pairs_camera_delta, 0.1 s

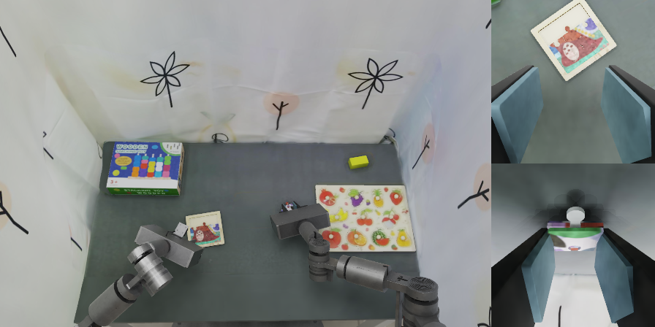R 137 140 1357, -17 -23 96, -97 23 -11, 28. L -169 215 1208, 20 8 98, 90 38 -22, 40. Camera 1295, -2 -47 -88

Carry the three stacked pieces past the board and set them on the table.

R: position x=+0 y=+0 z=+1 grip=-2 | L: rotation rx=-0.1 ry=+0.1 rz=-0.1 grip=-1
